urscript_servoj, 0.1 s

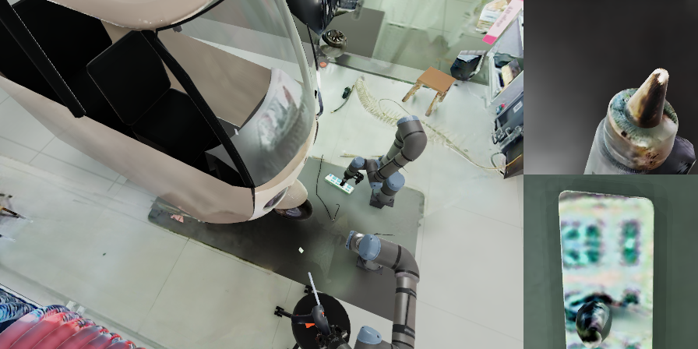R joints -66 -96 -160 -11 88 -140, 292 -276 96, 7 -1 -100, 28 96 1, 87. L joints -1 -112 -59 -123 65 -43, 251 782 506, 42 -38 -83, 67 74 0, 57. Camera 517 887 1934, 19 -46 -87, -93 -37 0
servoj([-1.1539, -1.6721, -2.7863, -0.1991, 1.5331, -2.4444]) # right
rq_move(1) # right
servoj([-0.0118, -1.9528, -1.0375, -2.1520, 1.1373, -0.7488]) # left
rq_move(90) # left

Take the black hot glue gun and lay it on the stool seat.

servoj([-1.1540, -1.6717, -2.7863, -0.2012, 1.5329, -2.4444]) # right
rq_move(0) # right
servoj([-0.0040, -1.9873, -1.1132, -2.0287, 1.1250, -0.7789]) # left
rq_move(206) # left
